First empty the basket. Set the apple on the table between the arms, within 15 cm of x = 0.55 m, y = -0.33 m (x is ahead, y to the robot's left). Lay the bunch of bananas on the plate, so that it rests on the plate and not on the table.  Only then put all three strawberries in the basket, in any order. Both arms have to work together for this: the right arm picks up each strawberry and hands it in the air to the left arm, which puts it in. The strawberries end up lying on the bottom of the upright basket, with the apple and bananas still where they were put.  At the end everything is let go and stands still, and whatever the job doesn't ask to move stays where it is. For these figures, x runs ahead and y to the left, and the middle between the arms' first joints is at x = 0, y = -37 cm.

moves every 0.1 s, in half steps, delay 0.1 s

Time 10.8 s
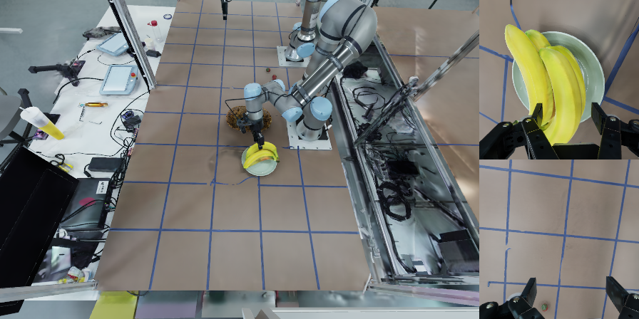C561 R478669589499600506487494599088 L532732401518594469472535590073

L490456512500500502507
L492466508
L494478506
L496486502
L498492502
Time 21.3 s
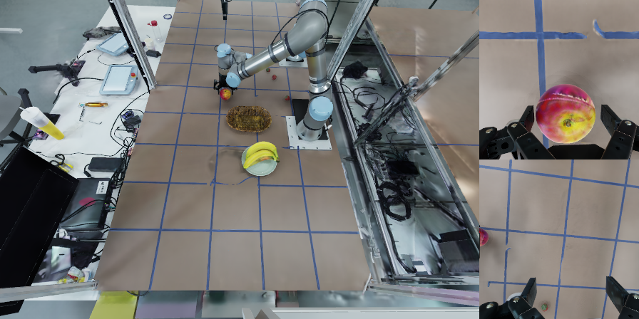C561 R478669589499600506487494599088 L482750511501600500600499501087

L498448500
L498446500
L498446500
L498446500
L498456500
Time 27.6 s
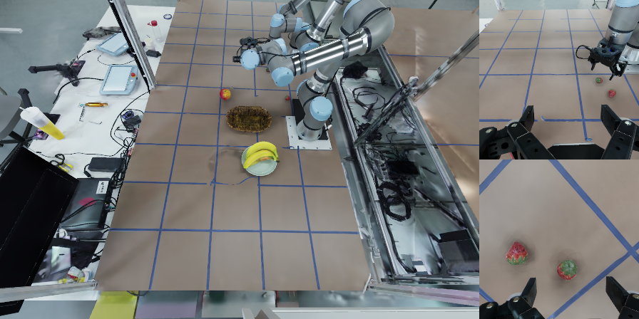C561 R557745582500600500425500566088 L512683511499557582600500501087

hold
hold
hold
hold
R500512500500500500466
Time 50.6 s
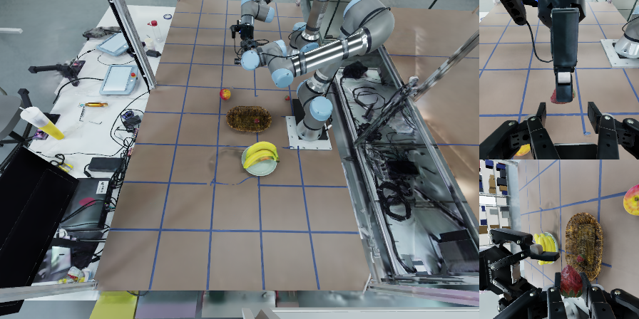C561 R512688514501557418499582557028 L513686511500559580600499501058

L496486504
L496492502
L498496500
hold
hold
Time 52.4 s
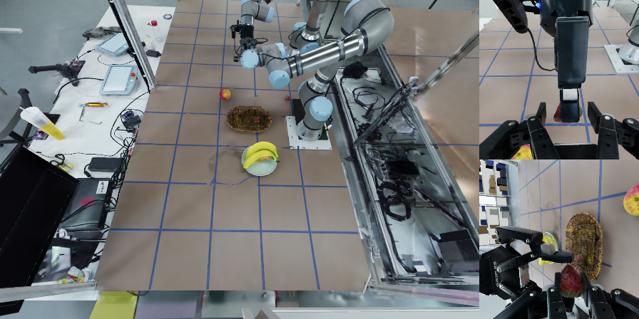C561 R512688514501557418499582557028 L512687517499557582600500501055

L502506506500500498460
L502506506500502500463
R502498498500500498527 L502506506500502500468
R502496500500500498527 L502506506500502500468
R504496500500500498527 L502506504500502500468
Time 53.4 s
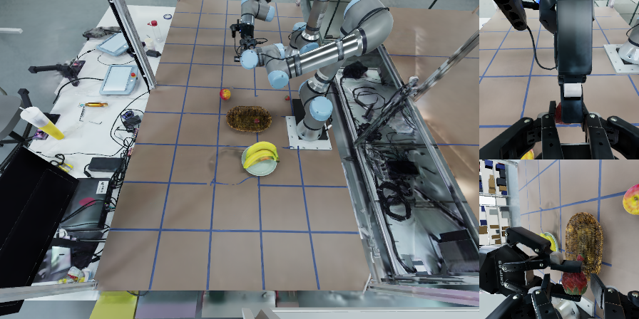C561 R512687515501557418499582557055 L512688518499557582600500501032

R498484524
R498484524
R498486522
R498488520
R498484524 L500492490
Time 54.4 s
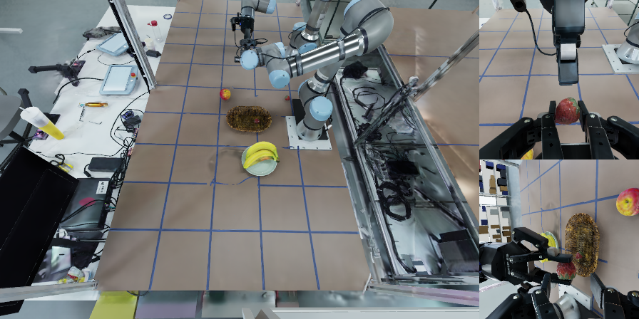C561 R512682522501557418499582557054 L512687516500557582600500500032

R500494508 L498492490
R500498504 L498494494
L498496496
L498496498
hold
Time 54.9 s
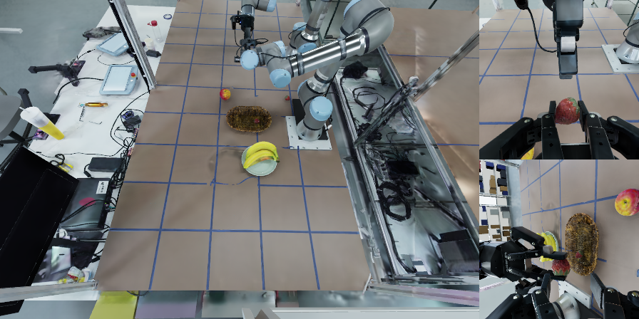C561 R512681523501557418499582557054 L512686515500557582600500500032

hold
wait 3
L502510498498500498490
L506534488490500496490
L512572474478500492490
L519616454464498488490
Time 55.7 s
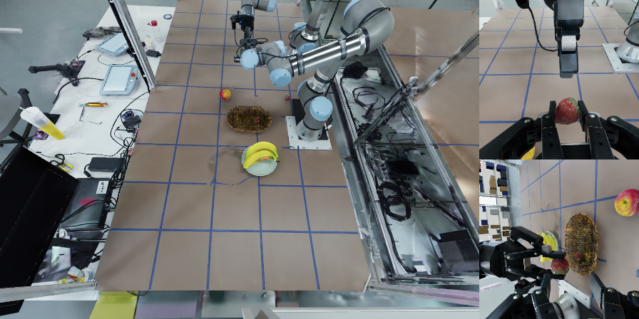C561 R512681523501557418499582557054 L512687513500559580600500501032

L525656432450498485490
L527686408438494483490
L531704384426492483490
L530710364418486483490
L530704348414482487490
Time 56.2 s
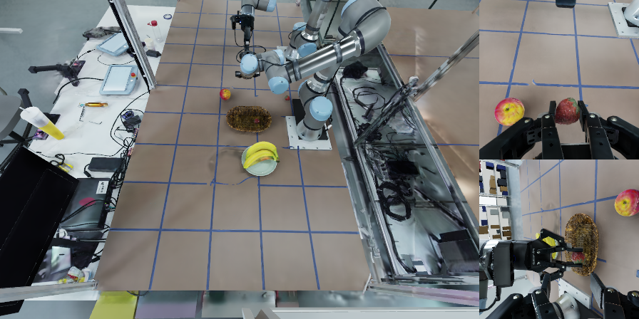C561 R512681523501557418499582557054 L515710503503578562600493504032

L528688338412478491490
L526664336416476495490
L524636342420476499490
L522608356430476501490
L519580380442480503490
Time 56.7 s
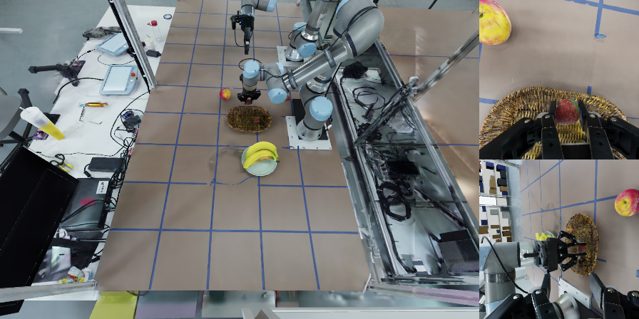C561 R512681523501557418499582557054 L519737479502597523598493518032

L515554410456484503490
L511534442472490502490
L508520468484494500490
L506510484492496500490
L506506494
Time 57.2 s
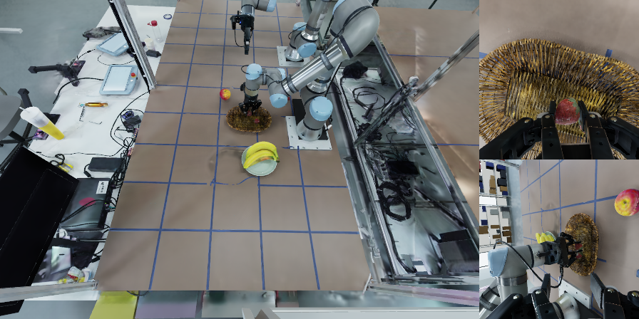C561 R512681523501557418499582557054 L521745466500600501596500527032

L504504498
L504504500
L504504500
hold
hold
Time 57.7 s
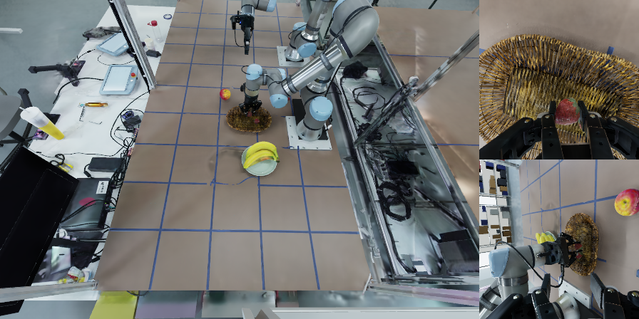C561 R512681523501557418499582557054 L521745465500600500596500527032

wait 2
R504504498502500498500
R516518490506500494500
R534538478512500486500
R558564461522500478500
R581588449530500472500
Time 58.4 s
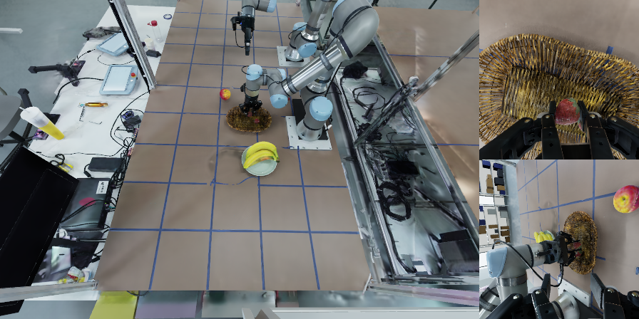C561 R514683522502559419501581559054 L521746465500600500596500527032

R607612439540502466500
R629630437550504461500
R649644436558506461500
R665654442566510465500
R675658452570512469500
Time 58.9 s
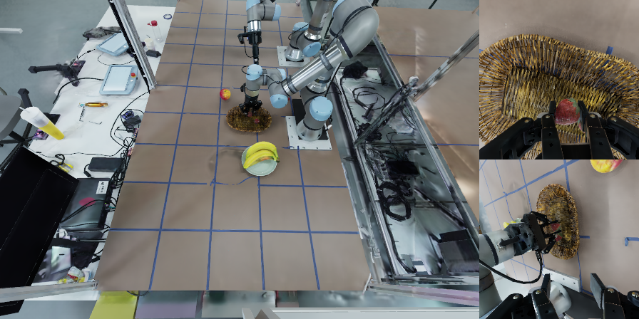C561 R531700513514573434516565575054 L521746465500600500596500527032

R682660462574516477500
R684654476574518485500
R680648488574520495500
R672636500570522503500
R660624508564522511500
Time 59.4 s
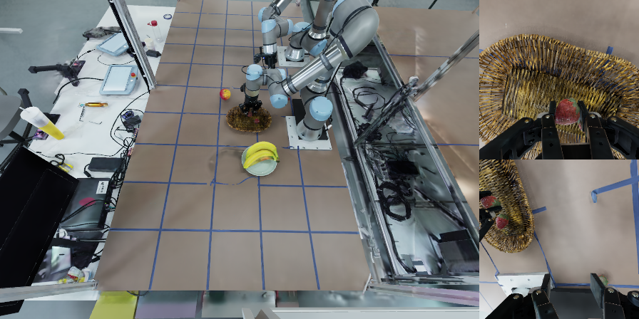C561 R558723508520591464528530591054 L521746465500600500596500527032

R644608514558522519500
R628594519550520523500
R610578521542518526500
R590562521532514526500
R572548517524512522500
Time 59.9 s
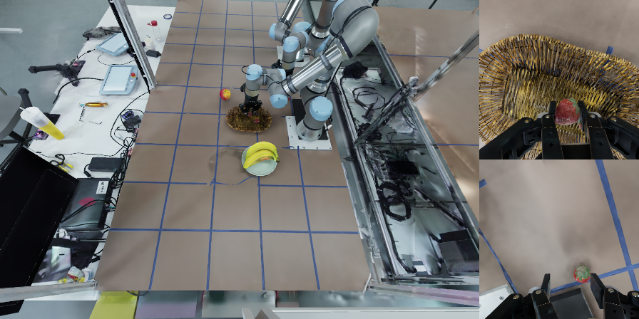C561 R579739510509599491537505593054 L521746465500600500596500527032

R550534513516508518500
R532520508510506512500
R518512504506504508500
R508506502
R504504502
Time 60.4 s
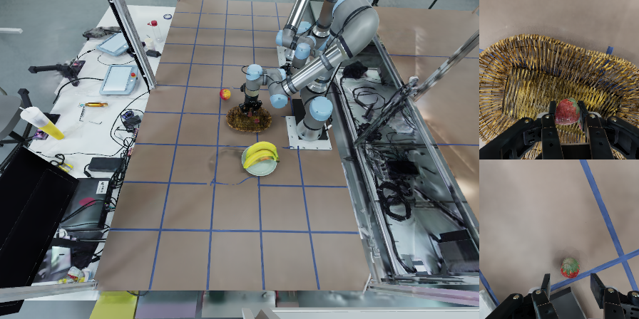C561 R587744511501600500541500591054 L521746465500600500596500527032

hold
hold
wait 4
R500512500 L500506500
R500524500 L500512500
R500534500 L500518500
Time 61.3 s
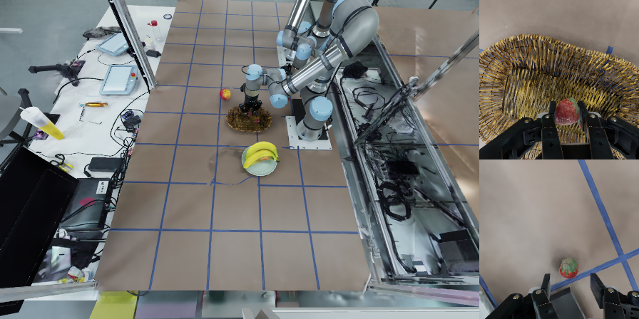C561 R587745512500600500541500591054 L521746465500600500596500527032

R500542502 L502524500
R500546502 L502528500
R502542502 L502526500
R500538502 L502528500
R500536502 L502530500
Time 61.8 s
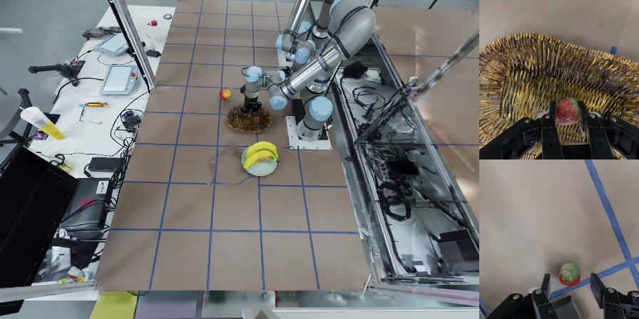C561 R587751512500600500541500591054 L521749465500600500596500527032

R500528500500500500460 L502524500500500500526
R500520500500500500460 L502520500500500500526
R500512500500500500460 L502514500500500500526
R498506500 L502510500500500500526
R498504500500500500460 L502506500500500498526
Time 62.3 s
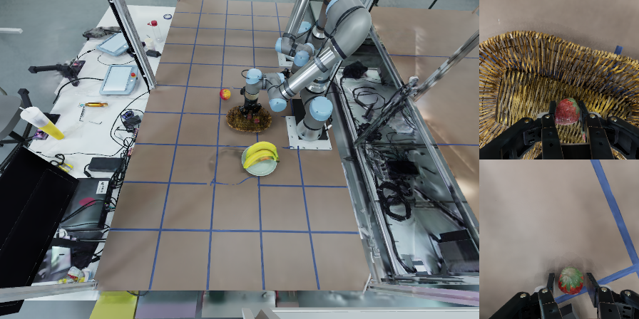C561 R587755512500600500541500591037 L521752465500600500596500527039

R498502500500500500471 L502504500500500498512
R500490500500500500473 L502494500
R500476500500500500473 L500484502
R500464500500500500473 L500474502
R498454500 L498466500
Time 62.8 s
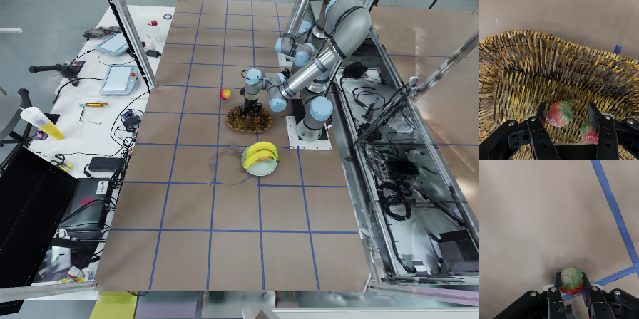C561 R588755512500600500541500591027 L521752465501600500596499527058

R498448498 L498462500
R498446498 L498462500
R498446498 L500460500
R498454498 L500466500
R498466498 L500476500
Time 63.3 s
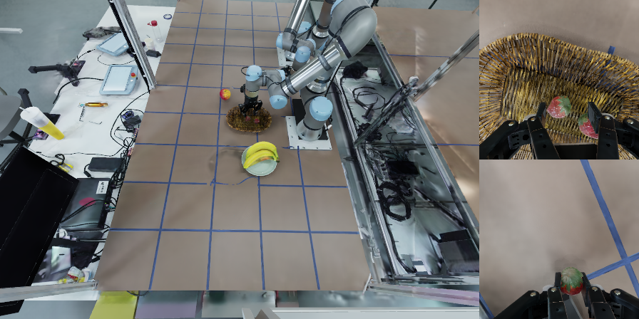C561 R587748512500600500541500591027 L521747465501600500596499528058

R500476498 L500484500
R500486498 L498492500
R500490498 L498496500
R500492498
R500494498
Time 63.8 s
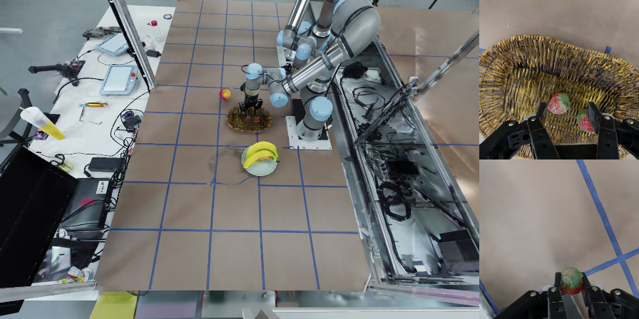C561 R587745512500600500541500591027 L521744465501600500596499528058

R500494498
R500496498
hold
hold
hold
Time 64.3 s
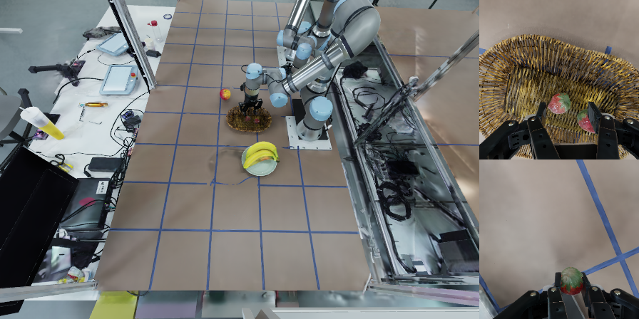C561 R587744512500600500541500591027 L521744465501600500596499527058

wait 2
R496500498498498498490
R484494492494498494490
R468484484488494488490
R444472475478492482490
R420454465468488478490
R394436457456484477490
R367416454446480479490
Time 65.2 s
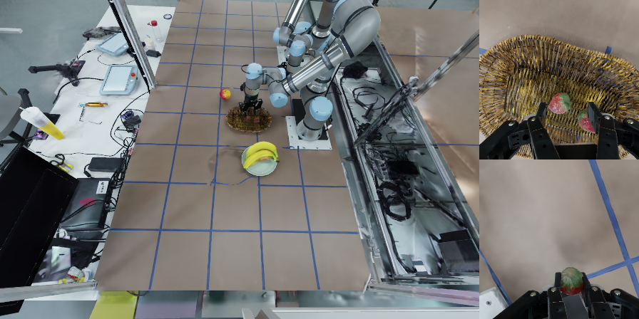C561 R582741509507599492538505592027 L521744465501600500596499527058

R341398456436478485490
R318378464426476493490
R300360476420476503490
R286344492416478513490
R332376502436484515490
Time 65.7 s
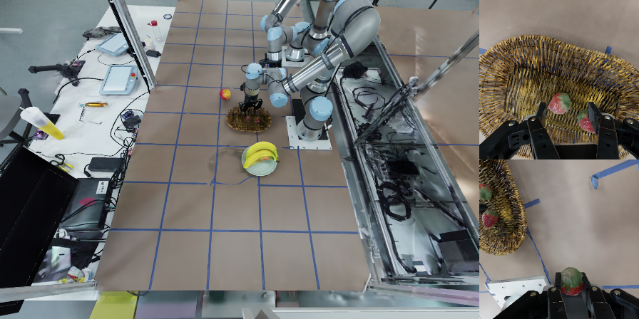C561 R558726503517591461529533590027 L521744465501600500596499527058

R330370516436486523490
R332366530438486531490
R326356544436488537490
R331354554438490543490
R347362560446492543490
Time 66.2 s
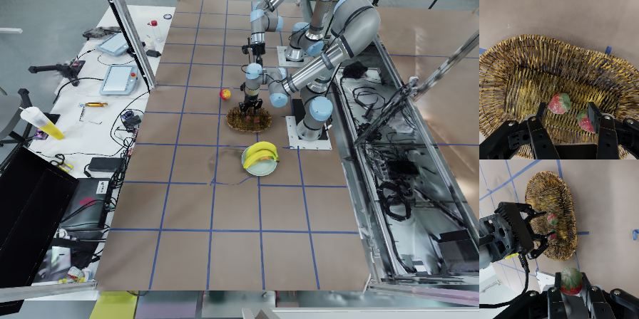C561 R532705505512574433516565574027 L521744465501600500596499527058

R373382557456494539490
R407410547468496530490
R438442533480498520490
R464466520488498512490
R480482512494500506490
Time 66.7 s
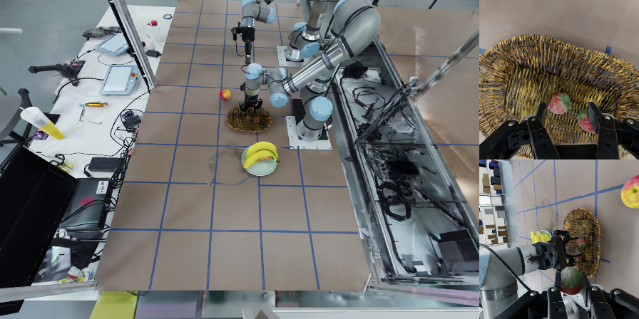C561 R514689513502559419501581559027 L521744465501600500596499527058

R490492506
R496496504
hold
hold
hold
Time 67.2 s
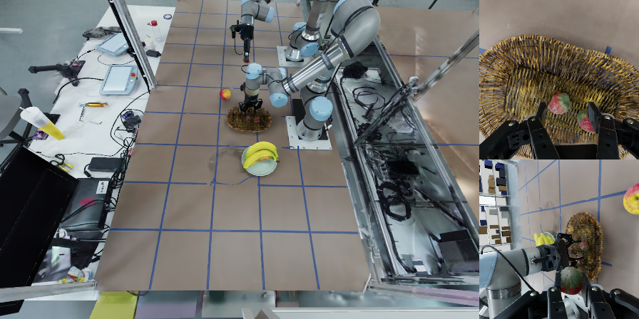C561 R512688514501557418500582557027 L521744465501600500596499527058

L500496506504502500500
L498488522510506500500
L495474546524510498500
L491454574538516496500
L485428600552520495500
L481400624564522497500
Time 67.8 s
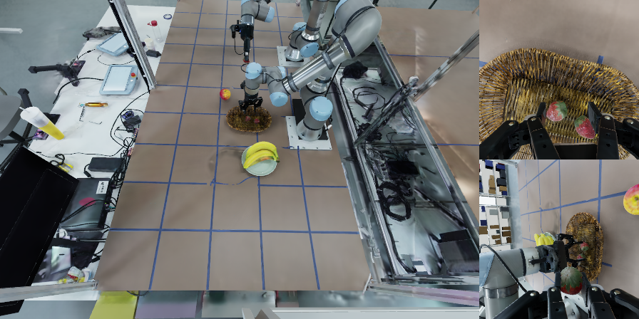C561 R512688514501557418499582557027 L521742470502600509597496523058

L480370640576524499500
L476340650582524505500
L472314652588520509500
L470292646588518513500
L466280632586512517500
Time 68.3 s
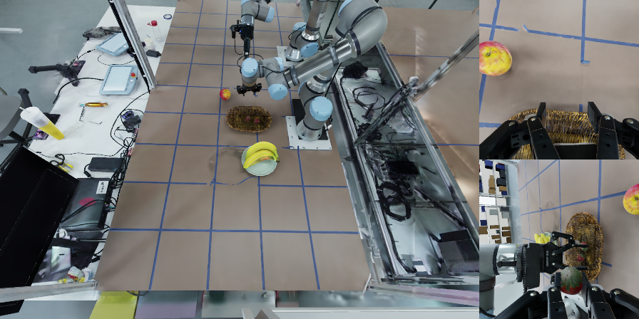C561 R512688514501557418500582557027 L518723491506589546599489508058

L465280614578508519500
L467294594570504519500
L471322572558500519500
L477364550542498516500
L482410530528498510500
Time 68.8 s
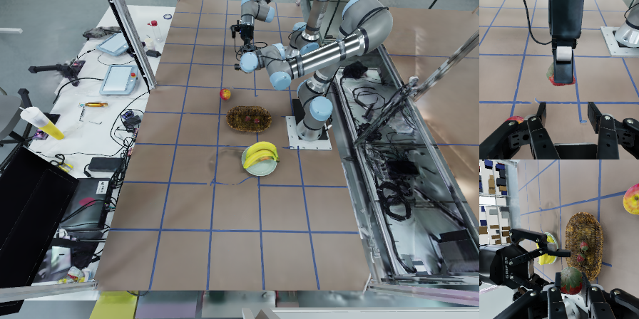C561 R512688514501557418500582557027 L514692509502565576600496500058

L488446516516498506500
L492470506508500504500
L496484502
L496490500
L498494500
